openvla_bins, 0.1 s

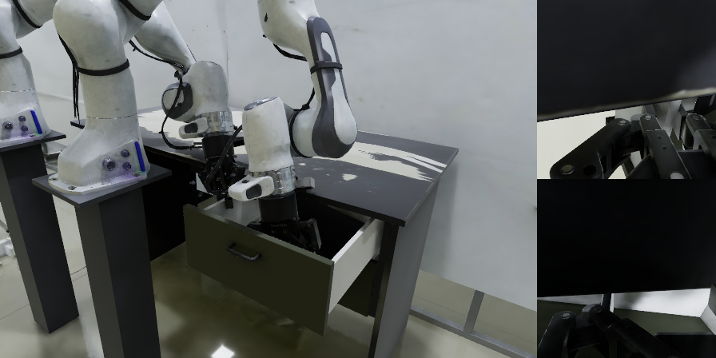R 39 187 743, 15 97 19, 94 -8 -33, 86. L -105 60 875, 12 99 -1, 83 -11 -55, 20. Camera 665, 3 -92 -39

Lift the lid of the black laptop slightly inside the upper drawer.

128 128 128 128 128 128 249 128 128 128 128 128 128 0
